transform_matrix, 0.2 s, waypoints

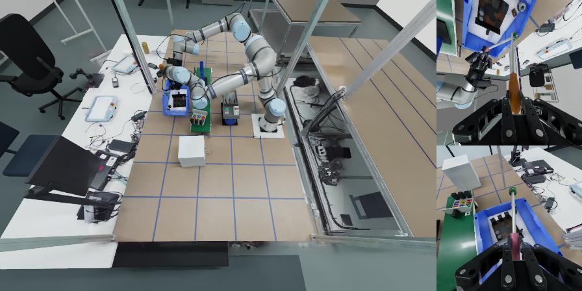R 777 68 171, 14 57 -81, 94 -34 -7, 20. L 801 226 384, 57 -70 -43, 78 62 3, 24. Camera 461 1142 1032, -4 -49 -87, -100 0 5
right matrix: 0.313 0.939 0.142 0.777 0.752 -0.336 0.567 0.068 0.580 -0.071 -0.811 0.171; gripper: 0.020
left matrix: -0.241 0.784 0.572 0.801 0.354 0.620 -0.701 0.226 -0.904 0.033 -0.427 0.384; gripper: 0.024

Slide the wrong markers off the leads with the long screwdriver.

right matrix: 0.311 0.939 0.144 0.777 0.750 -0.336 0.571 0.069 0.584 -0.070 -0.809 0.174; gripper: 0.000
left matrix: -0.215 0.810 0.545 0.791 0.413 0.582 -0.701 0.240 -0.885 0.074 -0.460 0.402; gripper: 0.000
